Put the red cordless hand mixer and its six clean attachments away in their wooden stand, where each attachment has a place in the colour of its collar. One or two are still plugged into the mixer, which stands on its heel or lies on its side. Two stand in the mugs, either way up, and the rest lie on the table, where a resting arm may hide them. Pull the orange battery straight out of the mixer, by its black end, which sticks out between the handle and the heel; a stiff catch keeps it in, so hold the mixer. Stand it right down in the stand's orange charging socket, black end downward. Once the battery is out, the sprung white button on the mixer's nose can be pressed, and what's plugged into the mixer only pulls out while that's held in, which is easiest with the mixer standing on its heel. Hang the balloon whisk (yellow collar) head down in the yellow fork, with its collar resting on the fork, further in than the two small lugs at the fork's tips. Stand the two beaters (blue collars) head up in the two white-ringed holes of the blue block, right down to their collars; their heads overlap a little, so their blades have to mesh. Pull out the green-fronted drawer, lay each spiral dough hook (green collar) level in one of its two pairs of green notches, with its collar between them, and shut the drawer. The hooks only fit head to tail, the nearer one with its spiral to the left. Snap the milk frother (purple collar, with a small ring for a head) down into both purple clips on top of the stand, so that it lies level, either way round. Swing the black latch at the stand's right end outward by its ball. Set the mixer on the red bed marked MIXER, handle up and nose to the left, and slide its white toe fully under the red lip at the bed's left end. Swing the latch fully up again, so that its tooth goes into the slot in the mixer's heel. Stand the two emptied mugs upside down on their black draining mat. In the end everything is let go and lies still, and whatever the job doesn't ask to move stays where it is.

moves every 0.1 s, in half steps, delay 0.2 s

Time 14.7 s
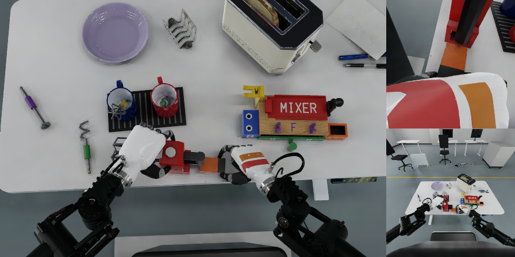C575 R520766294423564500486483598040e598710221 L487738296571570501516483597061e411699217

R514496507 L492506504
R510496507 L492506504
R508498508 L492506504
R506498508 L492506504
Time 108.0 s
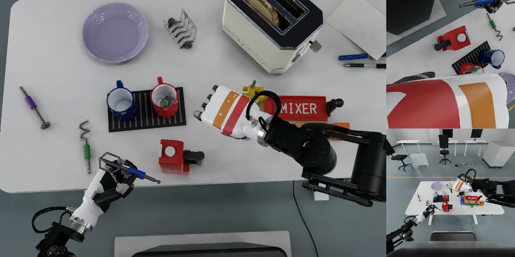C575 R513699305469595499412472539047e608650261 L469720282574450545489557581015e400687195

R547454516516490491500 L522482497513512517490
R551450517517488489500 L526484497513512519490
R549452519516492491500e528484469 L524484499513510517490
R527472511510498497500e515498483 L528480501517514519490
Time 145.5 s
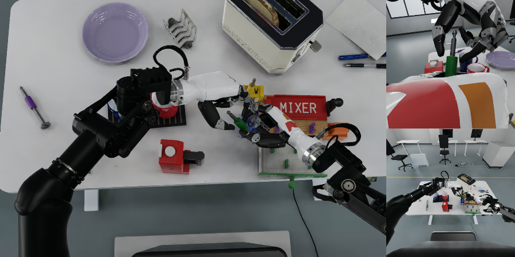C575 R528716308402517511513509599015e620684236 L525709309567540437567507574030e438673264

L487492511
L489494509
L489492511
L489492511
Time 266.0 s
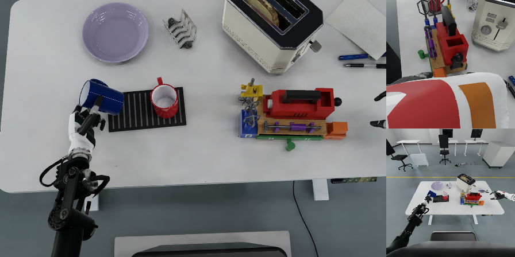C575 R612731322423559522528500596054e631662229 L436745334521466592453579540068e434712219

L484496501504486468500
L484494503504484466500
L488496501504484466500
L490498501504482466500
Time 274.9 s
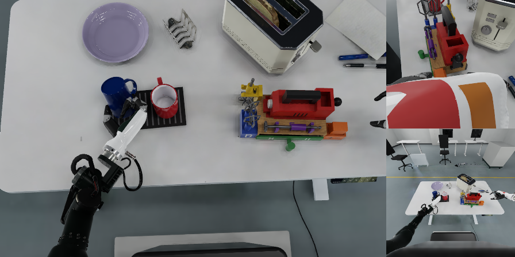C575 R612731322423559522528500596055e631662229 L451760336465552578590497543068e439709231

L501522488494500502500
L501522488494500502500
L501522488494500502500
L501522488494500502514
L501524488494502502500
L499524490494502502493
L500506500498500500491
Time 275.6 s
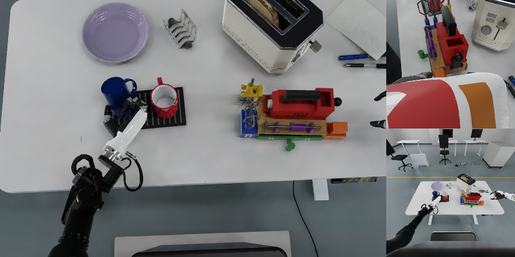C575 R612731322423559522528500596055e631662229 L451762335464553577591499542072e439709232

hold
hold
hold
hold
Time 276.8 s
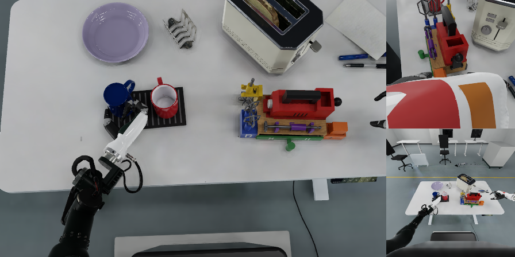C575 R612731322423559522528500596055e631662229 L451763335465554576591499542076e439709230

hold
L509496476
L518490453
L515474433
L506454426500500502500
L505460440499504518509
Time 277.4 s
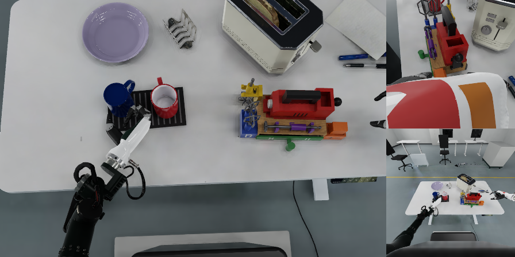C575 R612731322423559522528500596055e631662229 L454761329465554576591500542076e438712223

L506474458498506532509e466494452
L509482472498508536506e467490476
L511490479498508536500
L511492483500508536500
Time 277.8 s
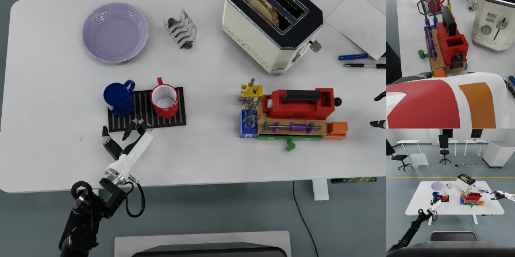C575 R612731322423559522528500596055e631662229 L454753319458548577590515540082e433713209

L511494483502508536500
L511494485502508536500
L511494485502508536500
L511492485506508536500
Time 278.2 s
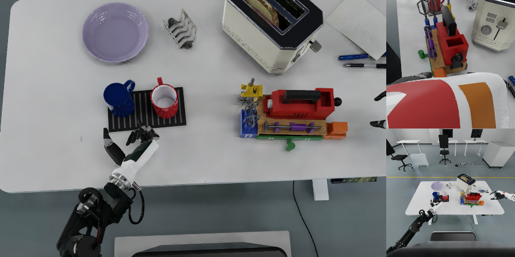C575 R612731322423559522528500596055e631662229 L456751316450535580585539536083e430712207

L511494483506510534500e482492499
L513494483506510534500e482492501
L513492487508510536500
L513492489508512534500
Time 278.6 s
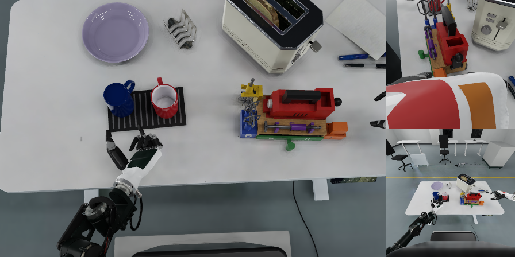C575 R612731322423559522528500596055e631662229 L457750313448517584573560533083e427711206

L511492489508512534500
L511492491510512535500
L512492491510512533500
L511494491508514532500
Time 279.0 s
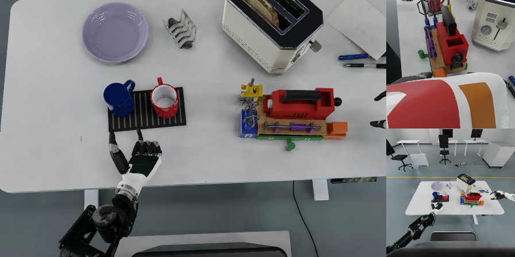C575 R612731322423559522528500596055e631662229 L459748311453498588557575532083e425710206

L511494491508516532500
L512494493510516533500
L512496493510516533500
L510498495508516532500
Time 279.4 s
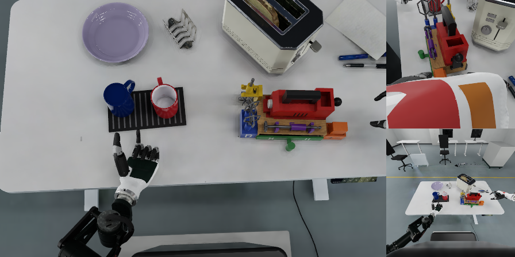C575 R612731322423559522528500596055e631662229 L460746309465480592540585534083e422708208

L508498496508516532500
L510496497508516532500
L510498497508518534500
L510498499508518532500
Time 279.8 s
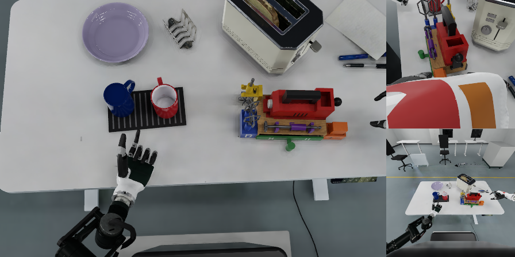C575 R612731322423559522528500596055e631662229 L462745309485466593520591537083e419706210

L508500500506516532500e492494506
L510498501506516534500e494494506
L508498502506516532500
L512498503506516532500
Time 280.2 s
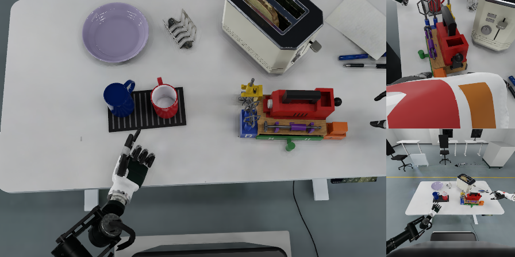C575 R612731322423559522528500596055e631662229 L464744309504460591504592540083e416704212

L512500505506516534500
L510498505504516534500
L510498507504514534500
L514498507506514534500
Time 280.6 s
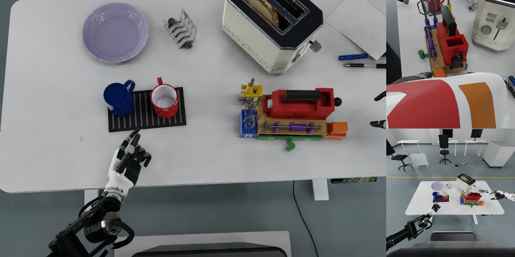C575 R612731322423559522528500596055e631662229 L466744310527460588483588545083e414702217

L514500507506512534500
L512500509508510536500
L514500509508512536500
L513500511508510534500
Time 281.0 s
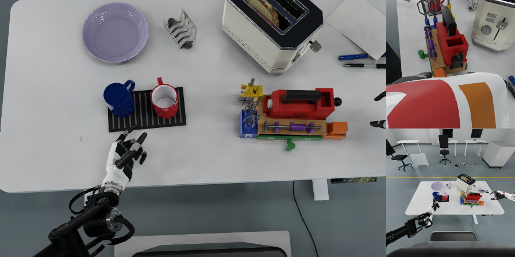C575 R612731322423559522528500596055e631662229 L468743312544465583465578552083e413699222

L511500511508508534500e509500518
L513502511510508535500e518516499
L511504513510506535500
L507508510510504533500
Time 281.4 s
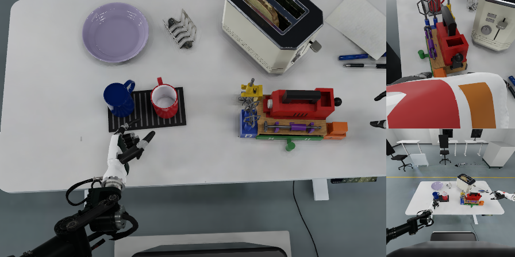C575 R612731322423559522528500596055e631662229 L471743314559473576450562561083e415700224

L501510510512500533500
L503510510512502533500e541532476
L507510510512502531500
L507508510514502531500
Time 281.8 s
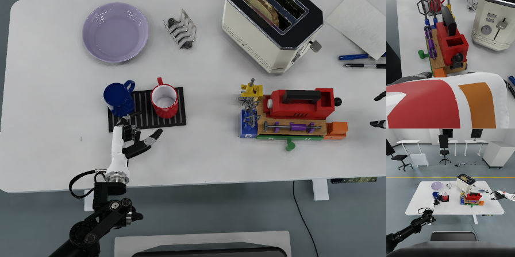C575 R612731322423559522528500596055e631662229 L473743317568482571439540568083e422707220

L509506511516504531500
L507508512519502529500
L507508512521504529500e544518492
L507514512511502519500
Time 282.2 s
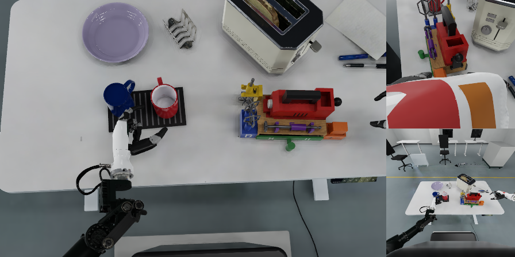C575 R612731322423559522528500596055e631662229 L475743320573489568434514574083e429710219

L503520512502498506500
L505512512504500504500
L503508510e530508498
L503510510502500502500e530508496
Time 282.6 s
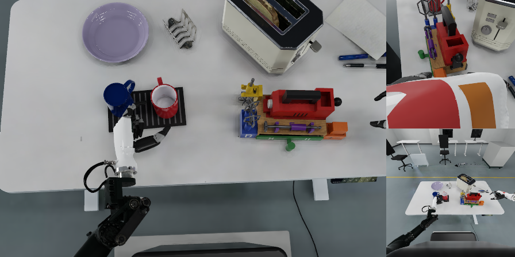C575 R612731322423559522528500596055e631662229 L476746323574492566434503575083e436712219

L502514508500500502500
L504512508
L504504506502500502500
L502502502
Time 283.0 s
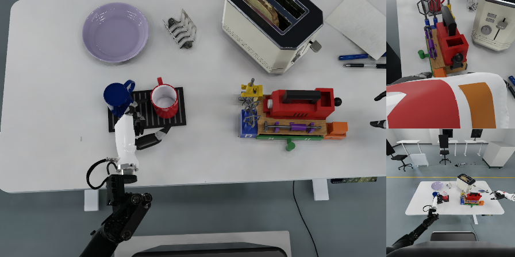C575 R612731322423559522528500596055e631662229 L476748325575493566434501575083e440713220

hold
Le508502494
Le508504494
L500504498
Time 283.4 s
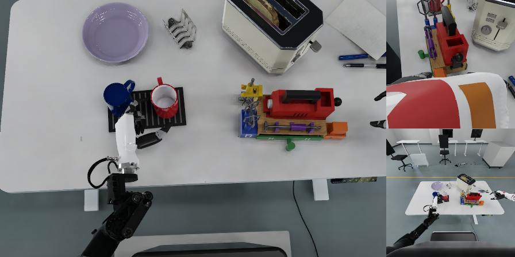C575 R612731322423559522528500596055e631662229 L477748326575493566434500575083e441713221

hold
hold
hold
hold
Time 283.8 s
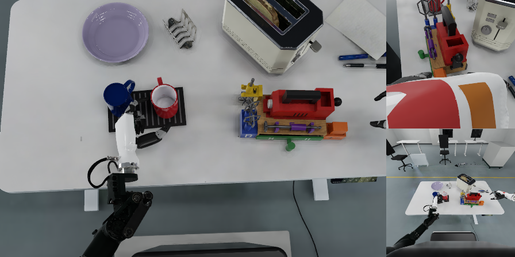C575 R612731322423559522528500596055e631662229 L477748325575493566434501575083e441714220

hold
hold
L503506516
L506510530
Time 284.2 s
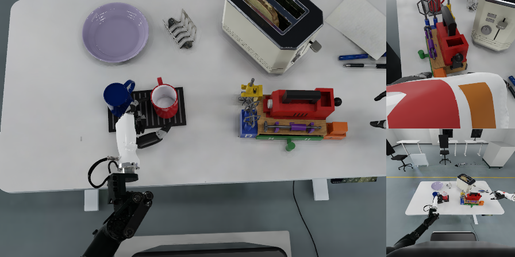C575 R612731322423559522528500596055e631662229 L477748325575493566434500575083e442713221

L507502526
L507502522
L509504520
L509502520
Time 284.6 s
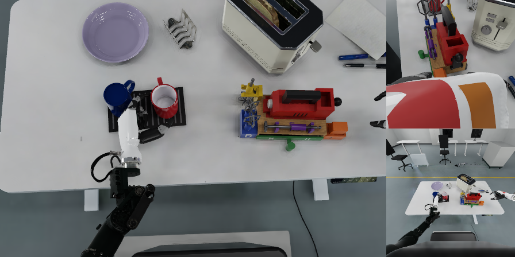C575 R612731322423559522528500596055e631662229 L478751330575493566434501575083e446713225

L505500514
L503500512
L505500512
L507500514
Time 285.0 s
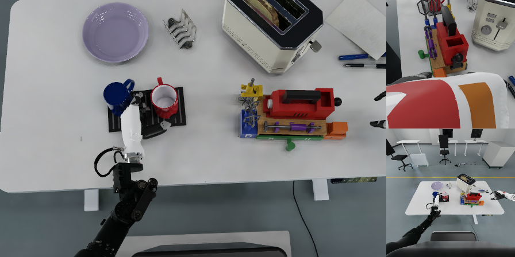C575 R612731322423559522528500596055e631662229 L479752332575493566434501575083e449711229

L507502514
L509500512
L508498506502502502475
L504496504502502500475
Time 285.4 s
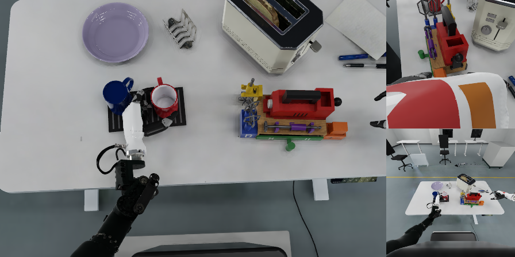C575 R612731322423559522528500596055e631662229 L480753335574493566433501575083e450710233

L502498502500502500490
hold
hold
hold
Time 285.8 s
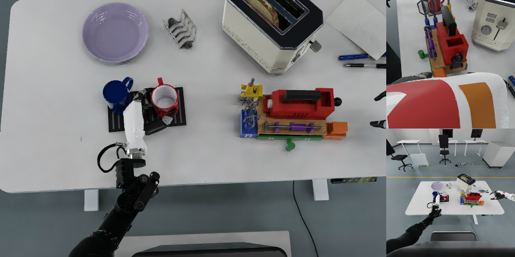C575 R612731322423559522528500596055e631662229 L481752335575492566434501575069e450709234

L502498500500500500506
hold
hold
hold
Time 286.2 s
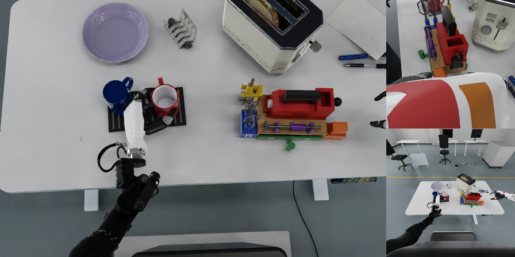C575 R612731322423559522528500596055e631662229 L481752335575492566434501575069e448710233

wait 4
L501482484
L502462468
L502458460492498492500
L502462460485498483500
L501472476481498475500e478508461
